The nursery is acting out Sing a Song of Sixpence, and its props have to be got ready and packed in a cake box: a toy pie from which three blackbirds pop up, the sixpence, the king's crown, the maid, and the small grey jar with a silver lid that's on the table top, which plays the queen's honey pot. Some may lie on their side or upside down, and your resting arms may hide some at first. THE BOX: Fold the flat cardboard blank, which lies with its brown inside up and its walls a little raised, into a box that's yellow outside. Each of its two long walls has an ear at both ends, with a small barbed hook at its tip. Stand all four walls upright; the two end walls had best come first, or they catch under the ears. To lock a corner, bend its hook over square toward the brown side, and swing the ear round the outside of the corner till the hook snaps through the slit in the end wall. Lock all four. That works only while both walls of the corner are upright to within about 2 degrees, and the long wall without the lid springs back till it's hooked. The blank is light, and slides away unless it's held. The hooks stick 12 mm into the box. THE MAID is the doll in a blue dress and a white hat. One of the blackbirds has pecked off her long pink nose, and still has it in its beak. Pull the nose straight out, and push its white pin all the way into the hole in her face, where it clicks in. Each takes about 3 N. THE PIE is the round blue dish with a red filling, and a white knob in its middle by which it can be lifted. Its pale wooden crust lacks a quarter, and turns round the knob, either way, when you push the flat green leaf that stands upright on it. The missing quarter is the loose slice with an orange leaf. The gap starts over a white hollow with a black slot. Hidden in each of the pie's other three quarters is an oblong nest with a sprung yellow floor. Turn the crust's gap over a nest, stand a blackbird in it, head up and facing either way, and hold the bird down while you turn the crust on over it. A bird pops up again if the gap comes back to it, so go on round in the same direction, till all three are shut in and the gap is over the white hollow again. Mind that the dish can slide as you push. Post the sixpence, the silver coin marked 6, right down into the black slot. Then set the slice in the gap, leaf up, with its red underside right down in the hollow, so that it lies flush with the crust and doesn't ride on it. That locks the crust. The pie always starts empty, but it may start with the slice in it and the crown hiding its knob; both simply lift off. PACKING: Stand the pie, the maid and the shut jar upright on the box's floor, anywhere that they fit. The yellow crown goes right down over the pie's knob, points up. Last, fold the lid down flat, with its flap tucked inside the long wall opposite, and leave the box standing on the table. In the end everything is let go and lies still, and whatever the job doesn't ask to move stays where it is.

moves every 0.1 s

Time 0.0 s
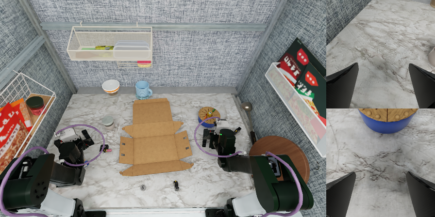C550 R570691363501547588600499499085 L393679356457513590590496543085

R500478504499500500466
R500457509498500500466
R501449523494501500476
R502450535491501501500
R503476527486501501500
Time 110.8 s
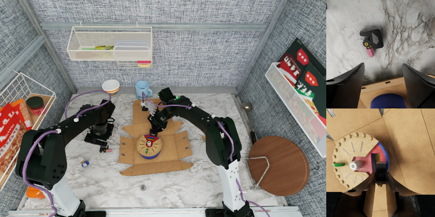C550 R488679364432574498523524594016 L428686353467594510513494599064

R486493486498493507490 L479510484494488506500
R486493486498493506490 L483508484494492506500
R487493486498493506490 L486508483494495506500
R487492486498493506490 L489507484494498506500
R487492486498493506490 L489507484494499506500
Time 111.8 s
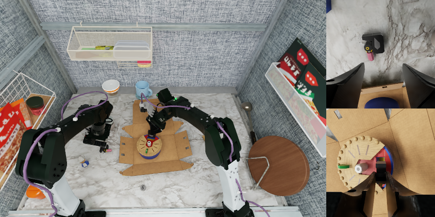C550 R486678361430571495518525595016 L426686352467594507505494600064

R495494494498497504490 L490507484494500506500
R498496497498499502490 L490506486494500506500
R499496498 L491506486495500506500
R499497498 L490505488495500505500
R499497498 L491505488495500505500
R499497498 L491505488495500505500
R500497498 L492505488495500505500
R499497498 L491505488495500505500
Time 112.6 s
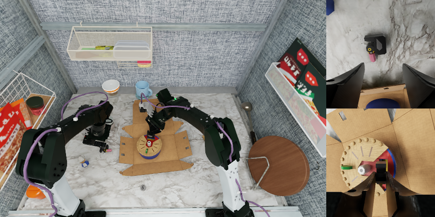C550 R485678361429570493516526595016 L425687352466594506504495600064

R500497499 L491505488495500505500
R500497499 L491505488495500505500
R500497499 L491505488495500505500
R500497499 L491505488495500505500
R500497499 L492505489496500505500
R500497499 L495504492497500503500
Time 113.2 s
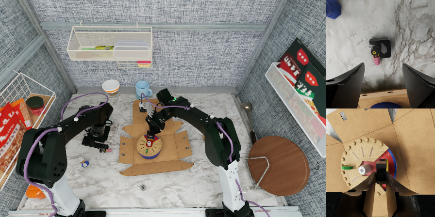C550 R485678360429570493516526595016 L424688349463593503505499600064

R500497499 L497501496
R500497500 L498500499
R500497501
R500497501
R500497502
R500497502
R500497502
R500497502
R500500501
R500502500501502501490
R500505499
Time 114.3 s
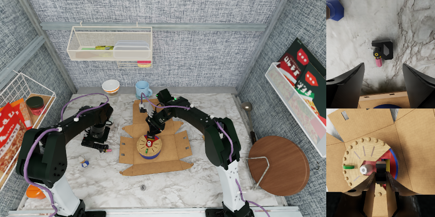C550 R485679359429570492516527595016 L423688349462592502505500600064

R500507499501503501490
R499504500501502502490
R498501503502502502490
R498500503503502502490
R499502502502502502490
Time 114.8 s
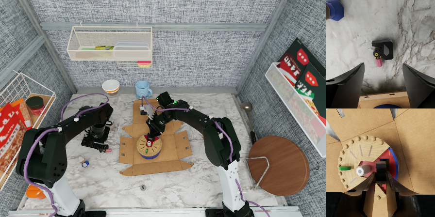C550 R485682359428569492516528595016 L423688349462592502505500600064

R499502501
R501502500
R502502500
R503502500
R504502501
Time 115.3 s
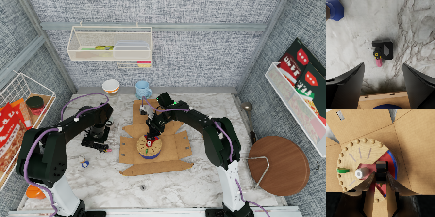C550 R484682360427568493516527595016 L423688349462592502505500600064

R504503503
R504503504
R504503506
R504503505502502498490
R503504505505501498490
R503506503509501497490
R504507503512502496490
R504509502515502496490
R504511502516502494490
R503513501515502494490
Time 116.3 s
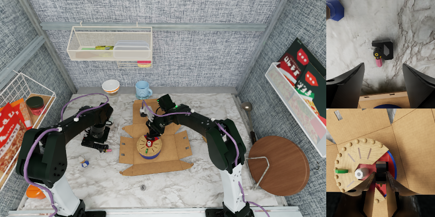C550 R484682359426568500516518597016 L423688349462592502505500600064

R503515501514502493490
R503517500513502493490
R503518499513503493490
R504519500510503493490
R505519500507503493490
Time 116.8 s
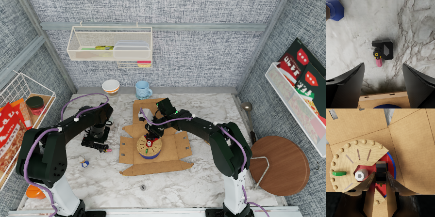C550 R483682359427568509516505599016 L423688349462592502505500600064

R505519501504502494490
R506519500503502494490
R506518499501502494490
R507518499501502494490
R507519499500502494490
R507519498500502494490
R507518499500503494490
R507518498500503494490
R508518499500503494490
R507518499500503494490
R507519499500503494490
R507518499500503494490
R507518499500503494490
R507518499500503494490
R507518499500503494490
R508518499500503494490
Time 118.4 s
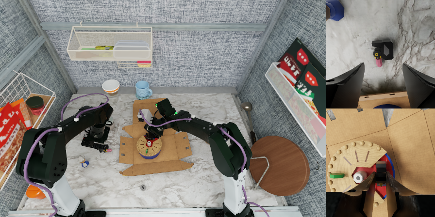C550 R483682359427567510516502599016 L423688349462592502505500600064

R507513498500502494490
R506509498500502494490
R505504498500502494490
R504500498500502494490
R504496498500502494490
R504492499499502495490
R503488500499502496490
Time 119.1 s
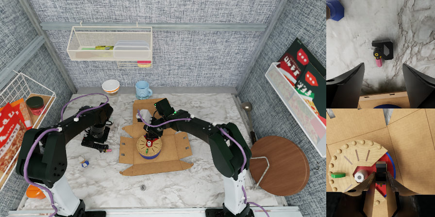C550 R483682358430570510517502599016 L423688349462592502505500600064

R501484501499502498490
R501484504494502500490
R502486505488501502490
R504490506481501503490
R507496502475501504490
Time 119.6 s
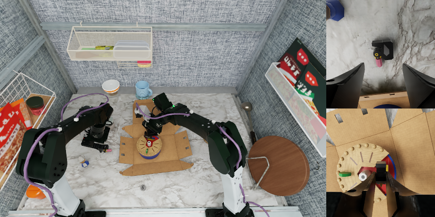C550 R482678359430571503515511598016 L423688349462592502505500600064

R510499500479502503490
R509497496486502503490
R504494493492501502490
R500490497496501503490
R500490499497501503490
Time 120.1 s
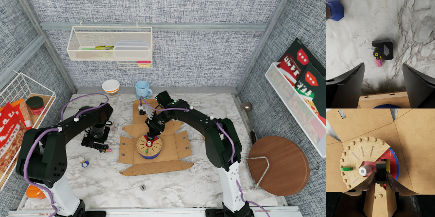C550 R485680359430571494517525595016 L423688349462592502505500600064

R500490501498501503490
R499490501499501503490
R499491502
R499491502
R499491502
R499491502
R499491502
R500490503
R499491502
